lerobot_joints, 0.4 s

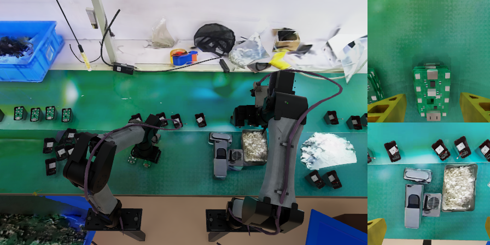R joints -12 76 97 -84 -7 -11, 270 -269 312, 46 2 -89, 2 -100 -2, 94. L joints -24 97 55 -48 0 -8, 245 119 27, -1 1 -100, -28 -96 -1, 51. Camera -139 -31 918, 54 0 -84, 1 -100 1
{"right_j1.pos": -12.2, "right_j2.pos": 76.4, "right_j3.pos": 96.8, "right_j4.pos": -83.8, "right_j5.pos": -6.8, "right_j6.pos": -11.4, "right_grip.pos": 100, "left_j1.pos": -24.4, "left_j2.pos": 97.2, "left_j3.pos": 54.6, "left_j4.pos": -48.4, "left_j5.pos": 0.0, "left_j6.pos": -8.3, "left_grip.pos": 54}

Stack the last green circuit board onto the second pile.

{"right_j1.pos": -12.2, "right_j2.pos": 76.4, "right_j3.pos": 96.8, "right_j4.pos": -83.8, "right_j5.pos": -6.8, "right_j6.pos": -11.4, "right_grip.pos": 100, "left_j1.pos": -23.4, "left_j2.pos": 93.8, "left_j3.pos": 59.7, "left_j4.pos": -57.4, "left_j5.pos": -0.1, "left_j6.pos": -7.2, "left_grip.pos": 55}
